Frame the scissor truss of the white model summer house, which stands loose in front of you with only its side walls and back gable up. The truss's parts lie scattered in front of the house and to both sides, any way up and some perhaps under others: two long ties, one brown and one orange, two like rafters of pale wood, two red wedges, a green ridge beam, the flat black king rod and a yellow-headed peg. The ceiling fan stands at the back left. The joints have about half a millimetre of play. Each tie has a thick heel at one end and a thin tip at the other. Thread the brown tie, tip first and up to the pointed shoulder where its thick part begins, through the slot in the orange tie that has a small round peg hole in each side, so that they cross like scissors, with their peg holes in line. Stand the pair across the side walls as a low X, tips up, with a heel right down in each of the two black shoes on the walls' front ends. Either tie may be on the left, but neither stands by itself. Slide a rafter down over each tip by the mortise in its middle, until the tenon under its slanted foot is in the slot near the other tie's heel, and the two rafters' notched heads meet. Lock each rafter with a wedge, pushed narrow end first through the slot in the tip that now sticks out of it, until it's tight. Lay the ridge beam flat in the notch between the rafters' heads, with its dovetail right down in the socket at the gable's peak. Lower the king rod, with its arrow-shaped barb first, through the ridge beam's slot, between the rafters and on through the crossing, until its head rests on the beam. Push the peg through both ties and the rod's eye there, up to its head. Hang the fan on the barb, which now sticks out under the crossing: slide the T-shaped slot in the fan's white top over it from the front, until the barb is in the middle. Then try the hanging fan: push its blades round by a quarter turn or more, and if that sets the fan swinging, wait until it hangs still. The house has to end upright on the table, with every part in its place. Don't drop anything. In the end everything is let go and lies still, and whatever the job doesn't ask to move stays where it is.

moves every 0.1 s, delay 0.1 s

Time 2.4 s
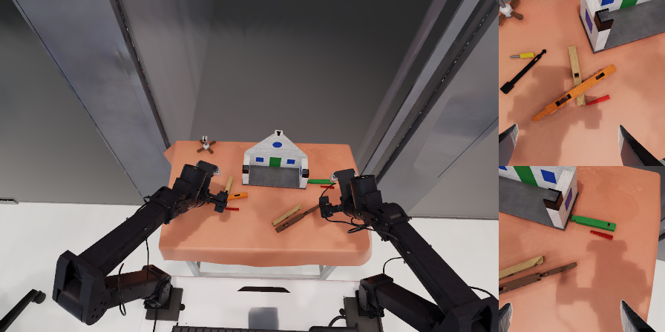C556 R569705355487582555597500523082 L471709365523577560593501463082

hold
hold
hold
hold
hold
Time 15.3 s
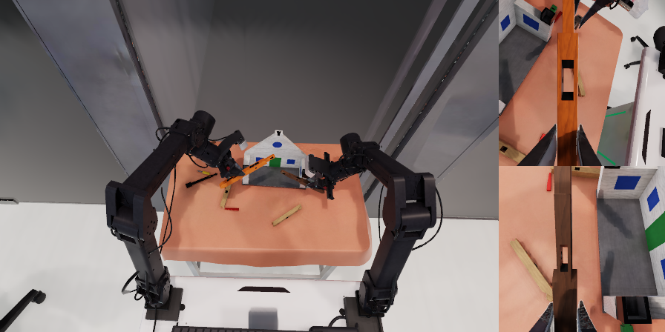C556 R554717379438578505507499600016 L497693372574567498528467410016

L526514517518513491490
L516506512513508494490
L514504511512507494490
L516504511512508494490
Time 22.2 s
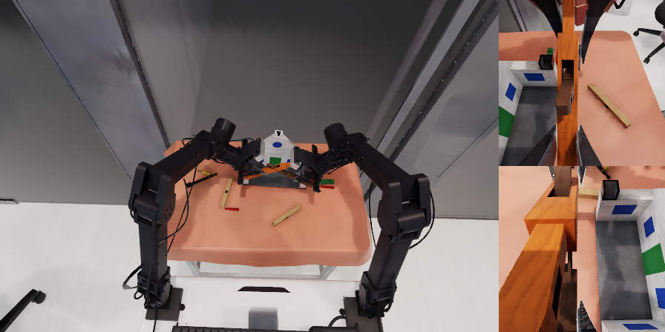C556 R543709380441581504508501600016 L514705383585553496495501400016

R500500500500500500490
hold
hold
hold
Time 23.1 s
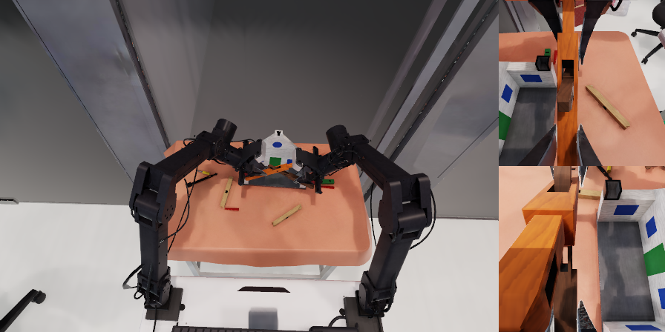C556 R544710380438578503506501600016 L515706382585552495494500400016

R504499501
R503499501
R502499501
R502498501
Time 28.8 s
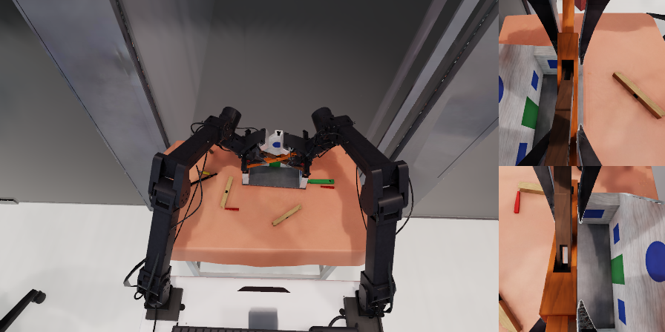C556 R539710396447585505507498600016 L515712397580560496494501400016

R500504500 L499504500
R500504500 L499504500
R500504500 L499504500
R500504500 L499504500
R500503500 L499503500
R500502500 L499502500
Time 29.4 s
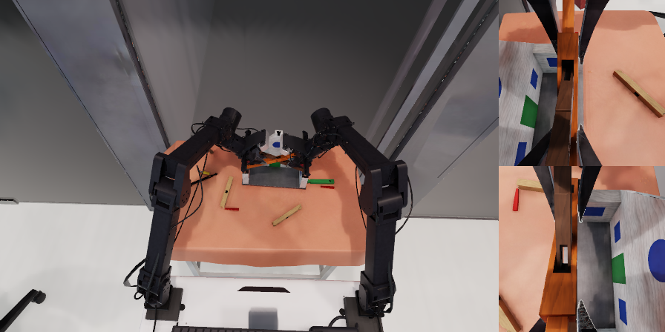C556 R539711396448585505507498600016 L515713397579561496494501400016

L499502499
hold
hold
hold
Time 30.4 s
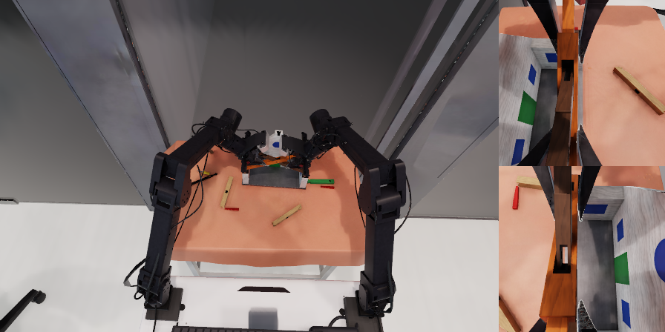C556 R538713396448585504506499600016 L515714397578562496494500400016

R500500500 L501501500
R500501500 L501501500
R500501501 L501502501
R499501500 L501502500
hold
R499501499 L501502499
R499501498 L501502499
R500500500
R500499501 L500500500
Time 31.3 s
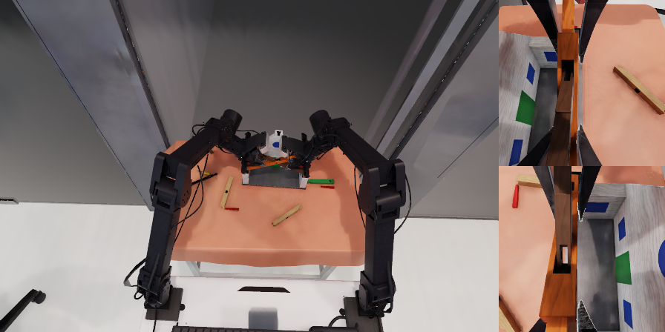C556 R538714396448586504506500600016 L515715397578563495494500400016

R499501500 L500502500
R499503500 L500503500
R499504500500499500490 L500504500500500501490
R500504501500499499490 L500505500
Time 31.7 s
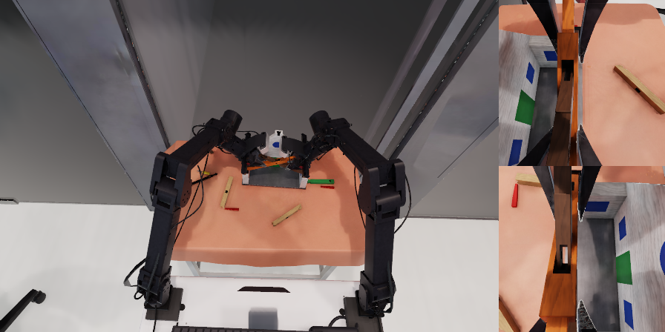C556 R538714396448586503506500600016 L515716397578563495494500400016

R500504501500499498490 L500505500500500502490
R501504500501500497490 L500505500500500502490
R501504500 L500505500501500502490
R501503501 L500504500501500502490
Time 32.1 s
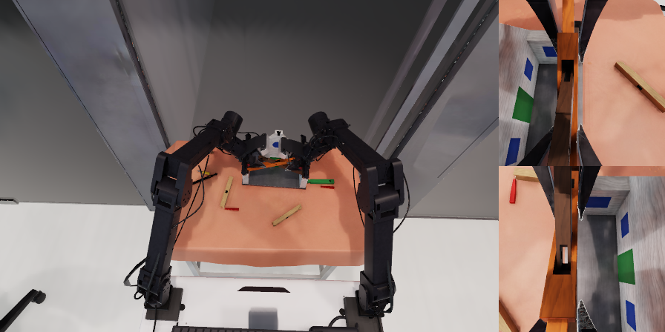C556 R538716396450586503506500600016 L515718397577564496494500400016

R502501501
hold
hold
hold
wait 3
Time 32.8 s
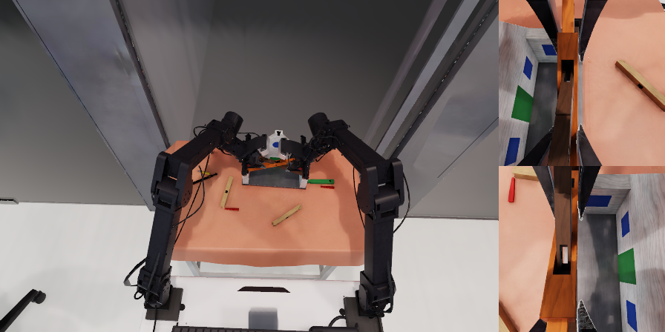C556 R538717396450586503506500600016 L515718397576565496494500400016

hold
hold
hold
R501500501500500498514 L500501500500500501514
R501500501500500498510 L500501500500500501509
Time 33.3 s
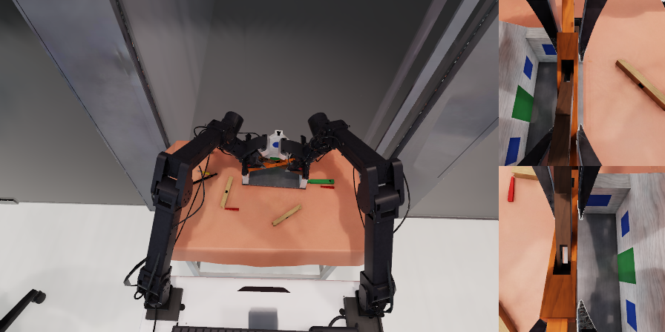C556 R539717396451587504506499600017 L515718397576565496494501400017

R500500500499500500507 L500500500499500500506
R498500496 L499496502
R497500496 L500495502500500497500
R497500496 L501495501
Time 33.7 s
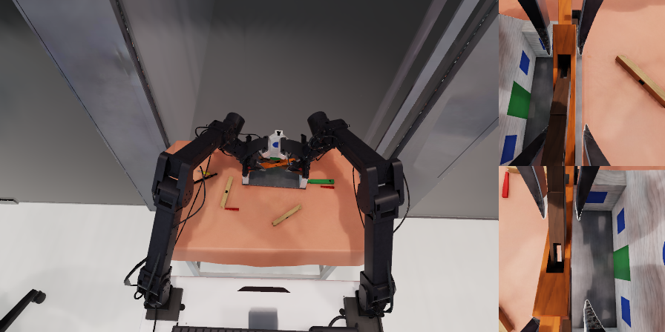C556 R539716396452588505506498600026 L514720397574567496495500400025

R498501498 L502496501
L502497500
L501498501
hold
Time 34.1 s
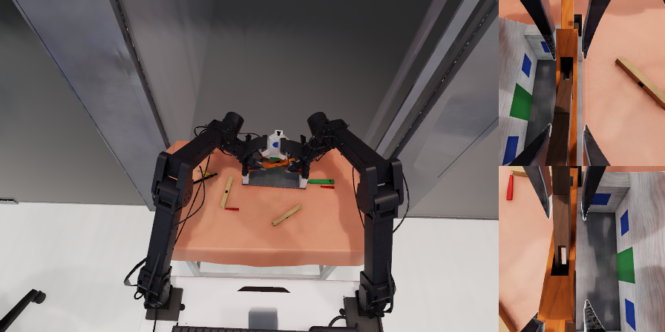C556 R538717396451587503506500600026 L514719397575566496494500400025

hold
R509489498 L494493500
R518478497500499499500 L487487501
R528473495501498498500 L483484500
R532473492502498497500 L484483500
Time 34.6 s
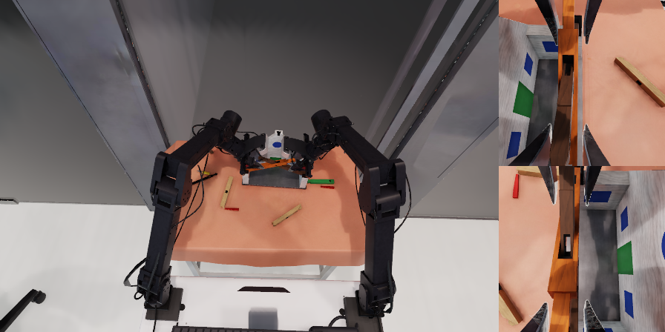C556 R542713395452587502505500600026 L512717398575566496494500400025

R525482491501498497500 L489487499
R526487488502496495511 L495493497
R531489485503494492511 L498497497
R524492487502495493505 L499498498
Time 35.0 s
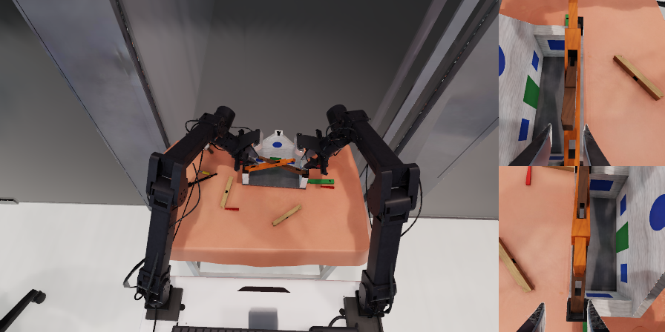C556 R552706392454589502501498600033 L508713398575565496495500400025

R515501485502493491500 L499498498
R508509479503490488500 L499498498
R501513474504488486500 L499498498
R497515475506487485500
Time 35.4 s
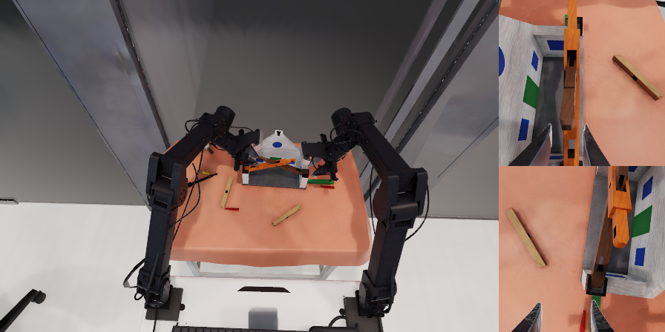C556 R557706385464593500491497600036 L508713398575566496494500400025

R496518477507487484500
R496518478507487484500
R496518479507488484500
R496518478506488484500
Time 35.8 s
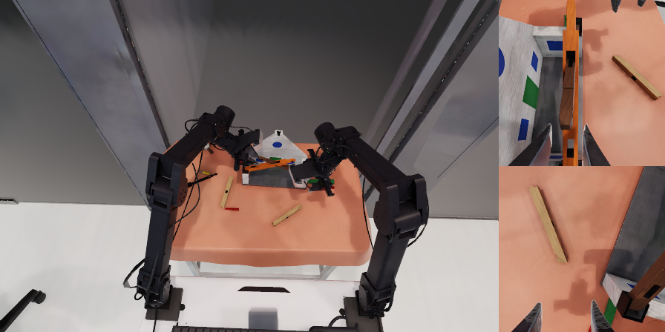C556 R553713374482598500472495596036 L508713398575566496494500400025

R497517478506488484500
R497517478507487485500
R493518481507488486500
R488520484506489487500
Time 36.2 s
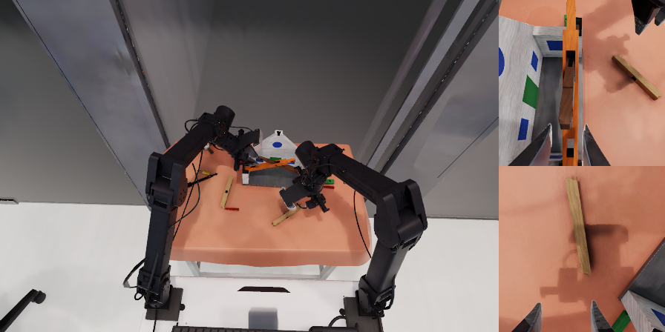C556 R549719364500600503454497589036 L508713398575566496494500400025

R481521490505493489500
R478521494504496492500
R480519497504498494500
R483514499503499495500
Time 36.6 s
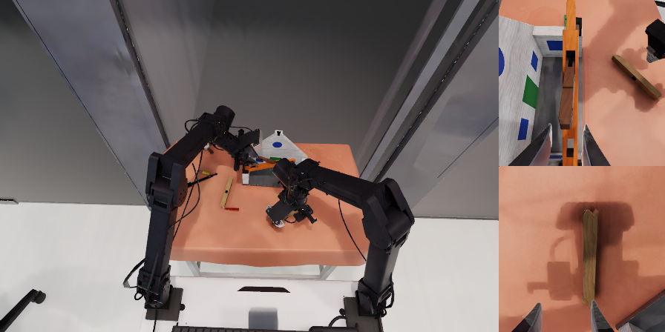C556 R540727359510599508444500583036 L508713398575566496494500400025

R486511501503500496500
R489509502503500497500
R492507502503500497500
R494506502502500498500
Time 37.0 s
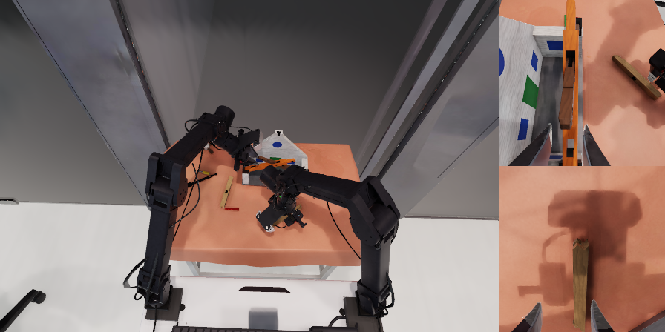C556 R533732358513599509442500581036 L508713398575566496494500400025

R495505502502501498500
R496504502502501498500
R496504502502500498500
R497504502502500497500
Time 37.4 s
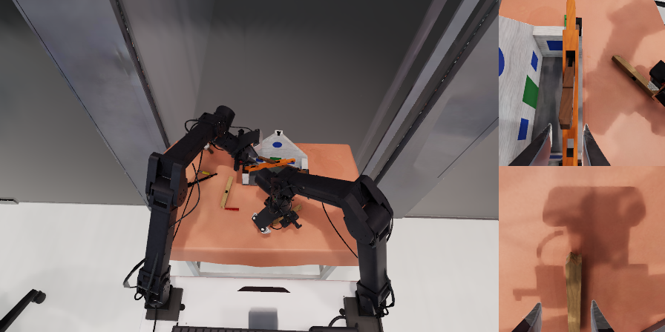C556 R530733358514599509442501581036 L508713398575566496494500400025

R497504502503500497500
R499502502502500498500
R502501502
R503500503
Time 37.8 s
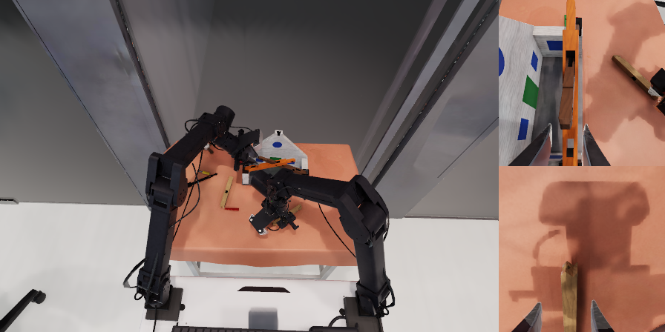C556 R528735358515598510441501581036 L508713398575566496494500400025

R503500503
R503500502
R503500502
R503500502
R502500501
hold
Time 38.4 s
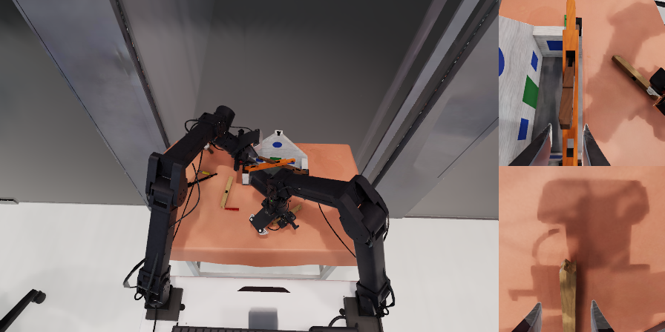C556 R529735358515598511441500581036 L508713398575566496494500400025

hold
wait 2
R501506501500501500500
R501511501500502499500
R501512501
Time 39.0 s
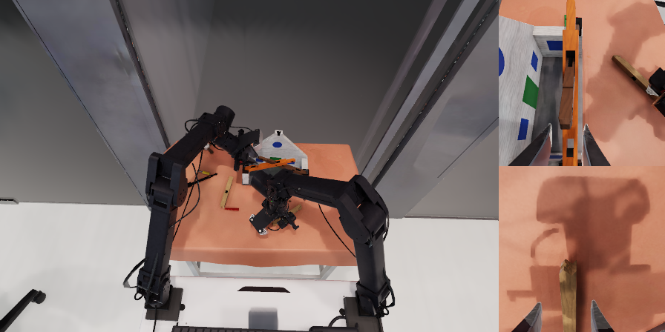C556 R529736358516598511441500581036 L508713398575566496494500400025

R501510501
R500509501
R500509501
R500506500
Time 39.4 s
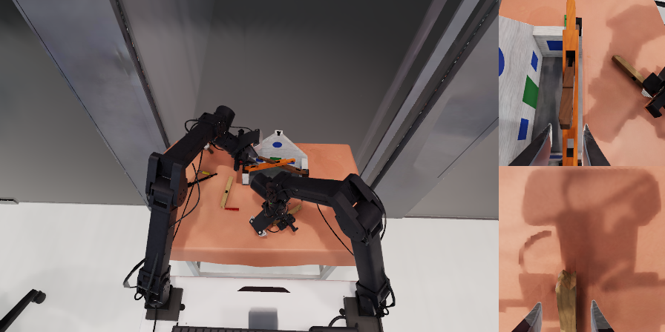C556 R529739359517598511442501582036 L508713398575566496494500400025

R500505500
R500507500
R500508500
R500505500
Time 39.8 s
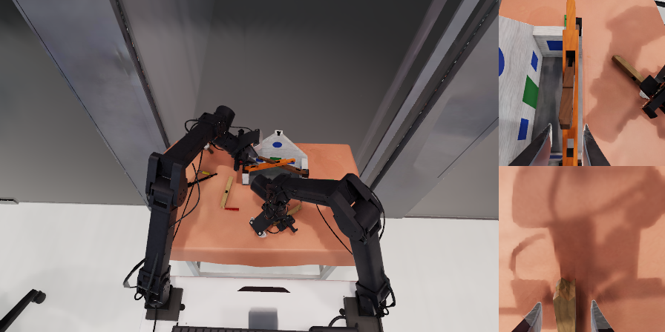C556 R529742359517598511442501582036 L508713398575566496494500400025

hold
R500501500500500500465
R501501500500500500465
R501501500500500500480
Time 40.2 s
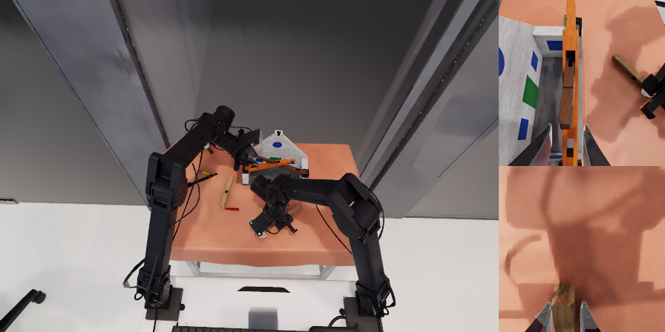C556 R529742359517598511442501582017 L508713398575566496494500400025

R500500500500500500487
R500500500500500500487
R500500500500500500487
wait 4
R501488501501501501490 L486501504500500497535
R501475502502502501490 L471502507500500495535
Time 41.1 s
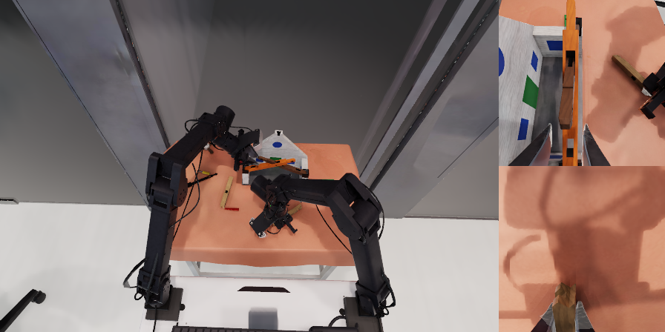C556 R529742359517598511442501582014 L508713398576565496494500400032

R501477501 L475502507500500496520
R501480505505504504490 L476502506500501496500
R503481507507506506490 L475502505500502494500
R501484508507505505490 L479503505499501495500
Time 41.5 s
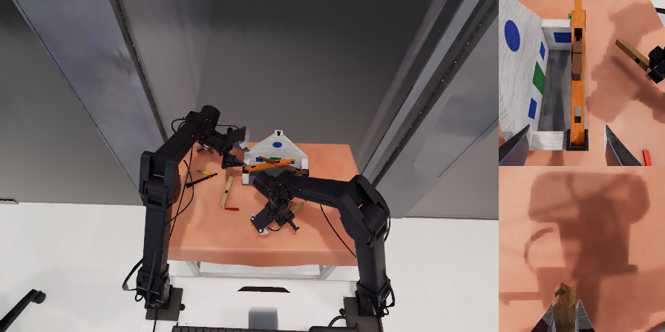C556 R530735359514598514446496584014 L498712401580560496494501400059

R500486511509507507490 L490504502
R502486512511510509490 L503502498
R501482516514512511490 L504502498
R501481518515512512490 L501502500
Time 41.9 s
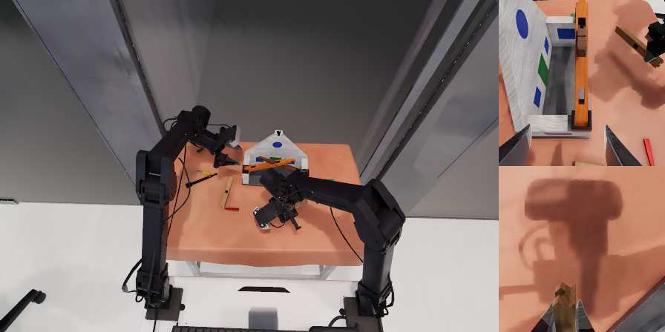C556 R532731362508597524455482588014 L493713402582558496494501400059

R501482517515512512490 L501502500
R501481518515512512490 L501502500
R501481518516512513490
R501480519516513513490
